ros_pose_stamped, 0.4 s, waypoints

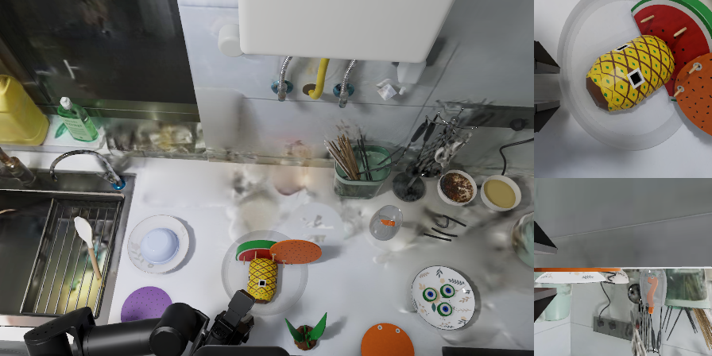R 125 -332 3, 90 -44 0, 0 0 100, 33. L 252 18 44, 47 -29 -83, -53 -85 0, 26. Camera 52 -26 1252, 45 0 -89, 5 -100 2
right_pose: {position: {x: 0.1250, y: -0.3321, z: 0.0031}, orientation: {x: 0.600, y: 0.374, z: 0.377, w: 0.599}}
right_gripper: {position: 0.0327}
left_pose: {position: {x: 0.2518, y: 0.0182, z: 0.0436}, orientation: {x: 0.920, y: -0.264, z: 0.279, w: 0.080}}
left_gripper: {position: 0.0265}

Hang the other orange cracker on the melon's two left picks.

right_pose: {position: {x: 0.1352, y: -0.3415, z: 0.0027}, orientation: {x: 0.597, y: 0.375, z: 0.379, w: 0.600}}
right_gripper: {position: 0.0318}
left_pose: {position: {x: 0.2519, y: 0.0180, z: 0.0434}, orientation: {x: 0.920, y: -0.262, z: 0.280, w: 0.081}}
left_gripper: {position: 0.0268}
